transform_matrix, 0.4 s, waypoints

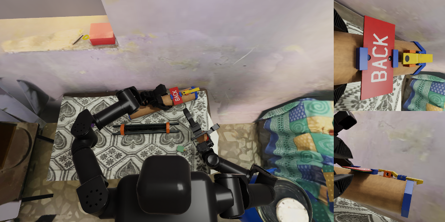R 444 -134 151, 91 41 5, 11 -14 -98, 26. L 538 -44 94, 20 -68 -71, -96 -28 0, 78. Camera 72 -13 1153, 35 -1 -94, -4 -100 -1
right matrix: 0.393 0.112 0.913 0.444 -0.903 -0.137 0.406 -0.134 0.171 -0.984 0.047 0.151; gripper: 0.026
left matrix: 0.194 -0.961 0.195 0.538 -0.679 -0.276 -0.680 -0.044 0.708 0.000 -0.706 0.094; gripper: 0.078

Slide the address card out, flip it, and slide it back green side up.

right matrix: 0.280 -0.004 0.960 0.457 -0.960 -0.001 0.280 -0.111 -0.001 -1.000 -0.004 0.145; gripper: 0.025
left matrix: 0.195 -0.961 0.194 0.538 -0.679 -0.275 -0.681 -0.044 0.708 0.001 -0.706 0.093; gripper: 0.062
